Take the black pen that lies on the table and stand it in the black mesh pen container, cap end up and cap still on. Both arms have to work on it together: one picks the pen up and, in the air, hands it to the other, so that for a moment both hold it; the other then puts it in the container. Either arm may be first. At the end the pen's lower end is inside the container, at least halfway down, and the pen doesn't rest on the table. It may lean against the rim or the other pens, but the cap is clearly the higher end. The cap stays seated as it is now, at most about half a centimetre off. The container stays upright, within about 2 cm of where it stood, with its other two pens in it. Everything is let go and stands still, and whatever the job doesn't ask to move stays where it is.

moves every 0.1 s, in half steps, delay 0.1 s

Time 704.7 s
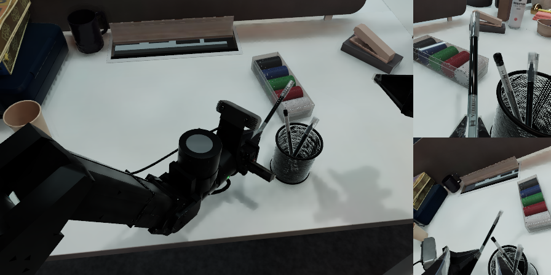C552 R560577336448534579580551531037 L528625356564513576577489437007

L554396504541526465494
L552398503541524465494
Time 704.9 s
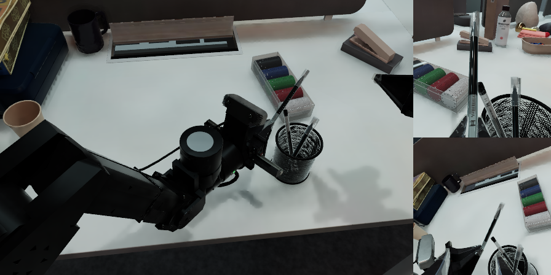C552 R560577336448534579580551531037 L533619357570501572571489431007

L548398501539524465494
L547398497539524465494
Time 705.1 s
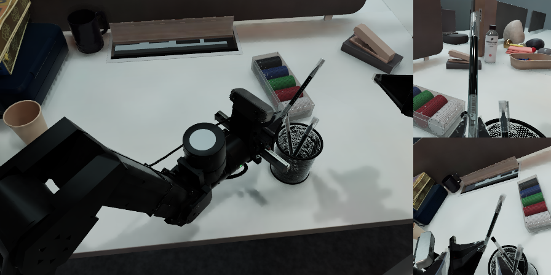C552 R560577336448534579580551531037 L538614358574490566566491425007

L537406493537524467494
L527414492534522471494
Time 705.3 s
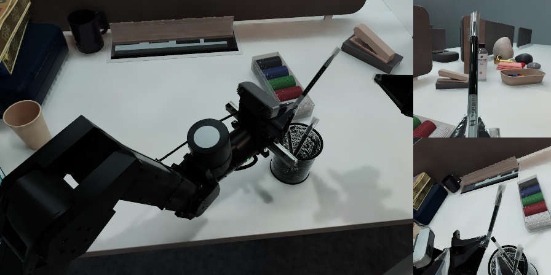C552 R560577336448534579580551531037 L542609359577478560560493420007

L513432492525516477494
L501446490516508484494
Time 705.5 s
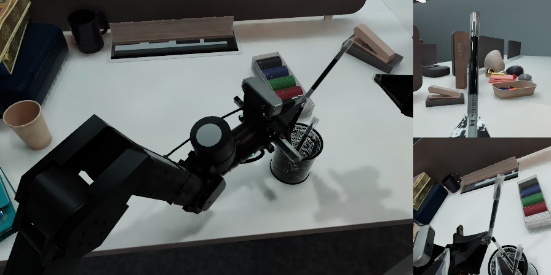C552 R560577336448534579580551531037 L545606359579470554555495416007

L497454490512504488494
L499456490512502490494
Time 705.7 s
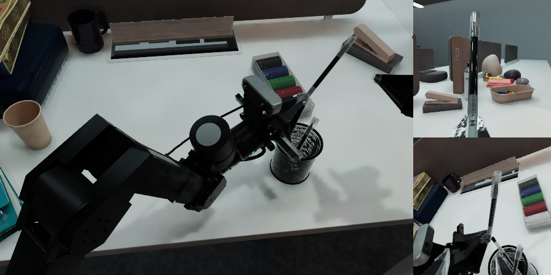C552 R560577336448534579580551531037 L545605359579468552554495416007

L499458492512502490494
L497458493512502490494
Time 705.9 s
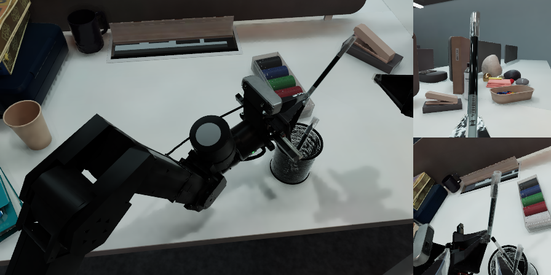C552 R560577336448534579580551531037 L545604359579467552553495416007

L497466493509502491494
L499478494505502495494
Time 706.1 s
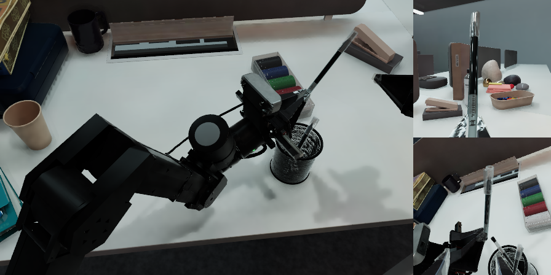C552 R560577336448534579580551531037 L545602358578464551553496415007

L501486496
L500490498
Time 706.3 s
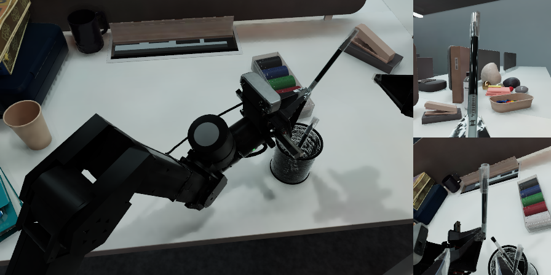C552 R560577336448534579580551531037 L545600358578463550553496415007

L500494500
hold
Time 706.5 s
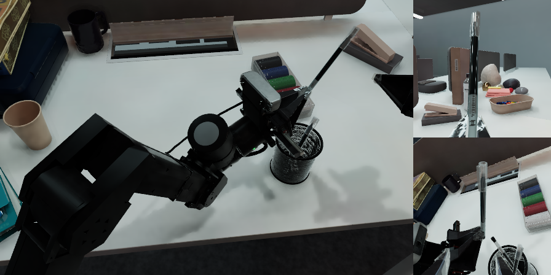C552 R560577336448534579580551531037 L545600358578462550553496415007

hold
hold
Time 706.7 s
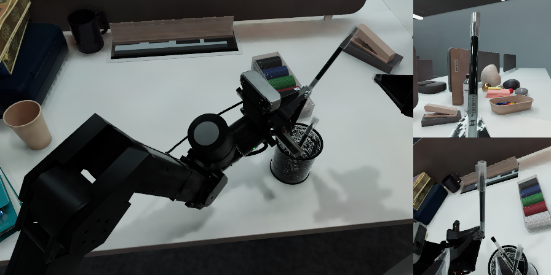C552 R560577336448534579580551531037 L545599358578462550553496415007

hold
R492506517490494497500
R483512532483488494500
R478522541475482490500
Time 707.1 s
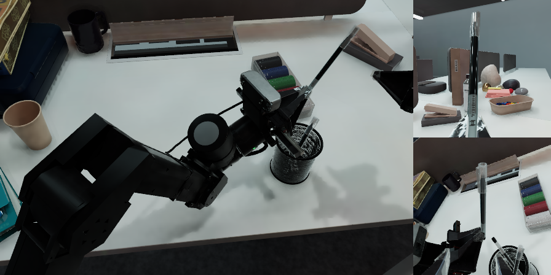C552 R559577339447537576580551531037 L545599358578462550553496415007

R476526541471480488500
R474522541472478486500
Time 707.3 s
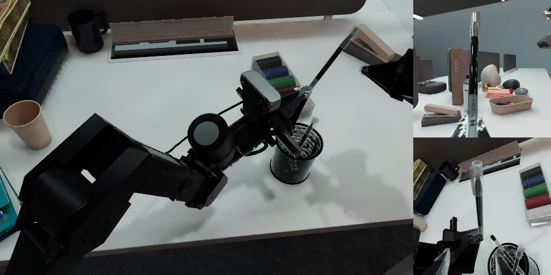C552 R557579344444545570580552530037 L545599358578462550553496415007

R474522539472478486500
R483518522481486491500
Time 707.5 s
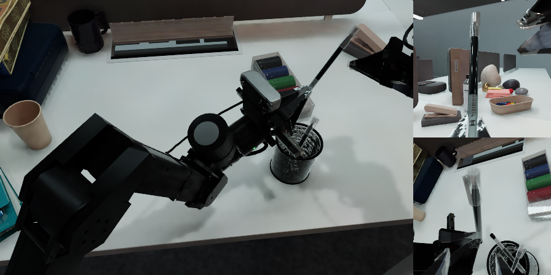C552 R555580349442554561580551531037 L545599358578462550553496415007

R488516516483488492495
R487510518483488492495
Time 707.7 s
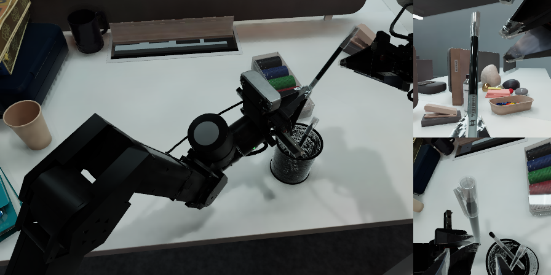C552 R553581351441559555580551531036 L545599358578462550553496415007

R487512520483488492500
R490514513487490494500
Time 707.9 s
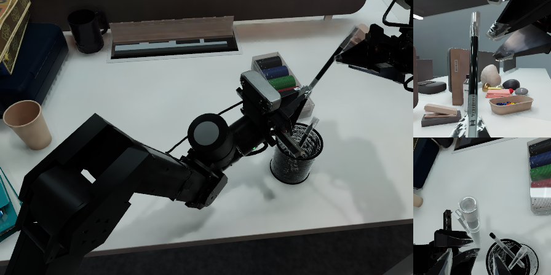C552 R552581354440563549580551531033 L545599358578462550553496415007

R494510511491492495500
R495506509493494495500
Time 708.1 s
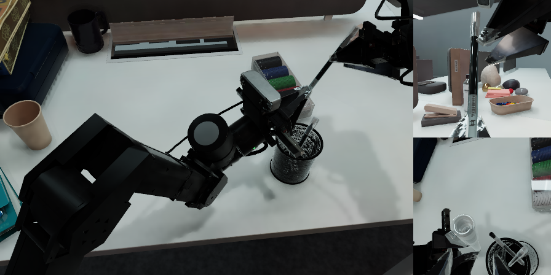C552 R551582356440566545580551531033 L545599358578462550553496415007

R493506509493494495500
R495506509493494495500
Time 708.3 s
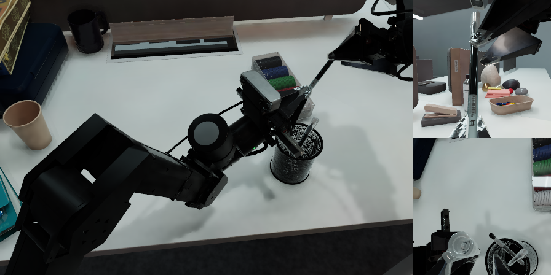C552 R550582358440568542580551532033 L545599358578462550553496415007

R497508510493494495500
R497508506493496495500
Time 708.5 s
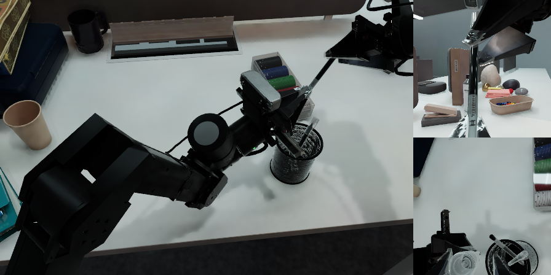C552 R550582359440569540580551532033 L545599358578462550553496415007

R498506500494498497467
R500504498498498498467
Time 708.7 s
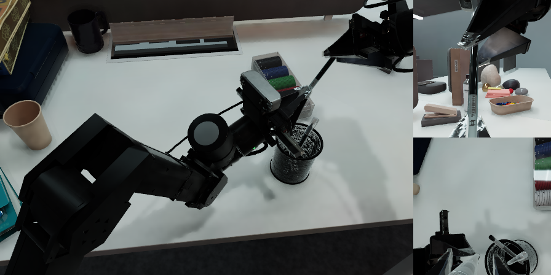C552 R550583360440570538580551532026 L545599358578462550553496415007

R500504498500498498481
R500504498500498500493
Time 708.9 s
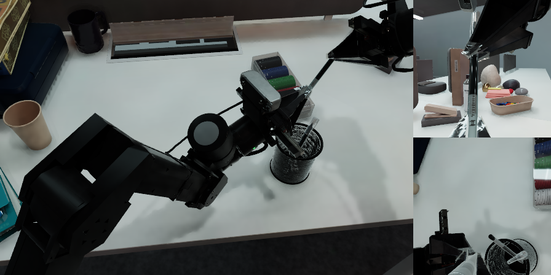C552 R550583360440570538580551532008 L545599358578462550553497415007

R500504498500500500493
R500502498500498500493
hold
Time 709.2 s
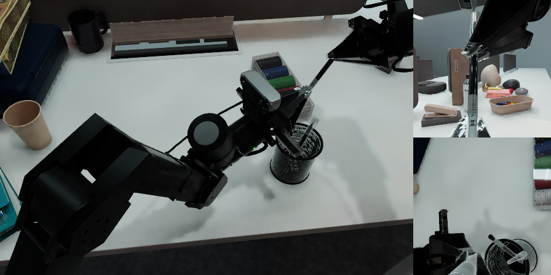C552 R550583360440570538580551532008 L545599358578462550553496415007

hold
R499502496
